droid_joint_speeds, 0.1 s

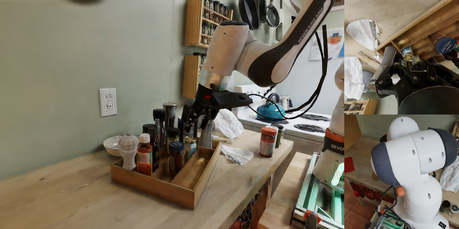R joints -12 -8 50 -151 -29 157 79, 395 268 136, 34 -9 -94, 26 97 0, 68. Camera 59 753 327, 66 -71 -24, -73 -69 3

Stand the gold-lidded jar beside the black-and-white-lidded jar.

[-0.07, 0.12, 0.03, 0.05, -0.25, -0.01, 0.18, 0.23]
